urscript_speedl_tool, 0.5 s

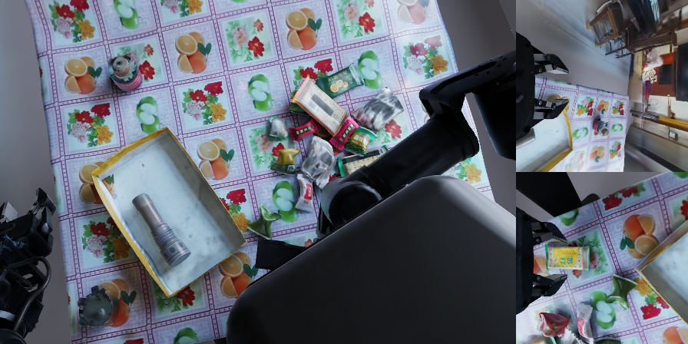R 122 849 -8, 0 100 0, 13 0 99, 60. L -389 711 89, -30 66 69, 92 0 39, 50. Camera 890, 0 98 20, 100 0 0

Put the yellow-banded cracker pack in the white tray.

speedl(in_tool([0.002, 0.000, 0.000, 0.00, 0.00, 0.00]), a=5) # right
rq_move(115) # right
speedl(in_tool([0.001, 0.001, 0.001, 0.00, 0.00, 0.00]), a=5) # left
rq_move(133) # left
